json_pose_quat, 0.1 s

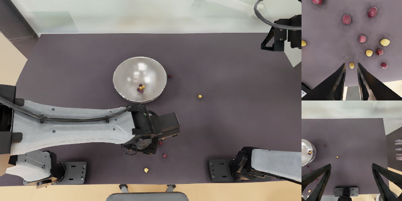R 279 -357 310, 47 0 -88, 0 -100 0, 98. L 85 21 31, 3 1 -100, -22 -97 -2, 29. Camera -33 -2 617, 45 -2 -89, -2 -100 1
{"right": {"position": [0.279, -0.357, 0.310], "rotation": [0.002, -0.970, 0.001, -0.242], "gripper": 0.098}, "left": {"position": [0.085, 0.021, 0.031], "rotation": [0.008, -0.993, 0.113, -0.012], "gripper": 0.029}}

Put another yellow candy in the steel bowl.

{"right": {"position": [0.279, -0.357, 0.311], "rotation": [0.001, -0.970, 0.001, -0.243]}, "left": {"position": [0.073, 0.025, 0.021], "rotation": [0.010, -0.993, 0.114, 0.003], "gripper": 0.030}}
